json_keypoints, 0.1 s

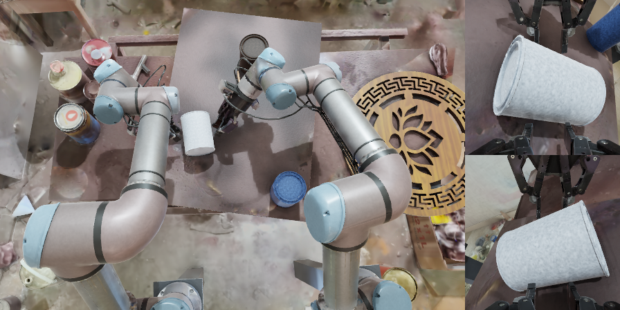R 571 144 97, -47 57 -67, 85 8 -52, 40. L 560 285 94, -41 -54 -73, -84 -8 53, 40. Camera 214 160 1171, 24 -6 -97, -7 -100 4
{"right": {"points": [626.9, 75.8, 178.0, 545.3, 142.1, 112.9, 595.8, 146.8, 81.6]}, "left": {"points": [609.8, 349.2, 182.0, 535.1, 282.1, 109.7, 585.7, 286.9, 77.9]}}

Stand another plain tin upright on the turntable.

{"right": {"points": [626.5, 78.7, 171.7, 544.7, 145.2, 107.0, 595.0, 149.8, 75.5]}, "left": {"points": [608.6, 346.5, 177.9, 533.8, 279.2, 105.9, 584.5, 284.1, 73.8]}}
